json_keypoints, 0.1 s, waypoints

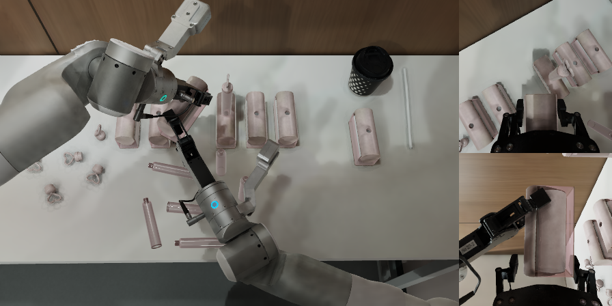R 511 94 185, 86 51 -2, -1 -2 -100, 70. L 585 63 196, 48 -29 -83, -50 -87 2, 46. Camera 146 3 872, 42 -1 -91, 1 -100 2
{"right": {"points": [407.5, 33.1, 187.0, 511.4, 94.7, 229.5, 510.5, 93.0, 140.0]}, "left": {"points": [527.8, 97.9, 295.6, 568.6, 34.8, 196.3, 601.2, 92.1, 195.3]}}

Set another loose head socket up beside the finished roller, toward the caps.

{"right": {"points": [386.1, 18.8, 184.6, 490.2, 80.9, 226.3, 488.5, 78.9, 136.3]}, "left": {"points": [539.0, 93.6, 295.3, 591.1, 50.4, 195.6, 601.6, 68.7, 195.5]}}
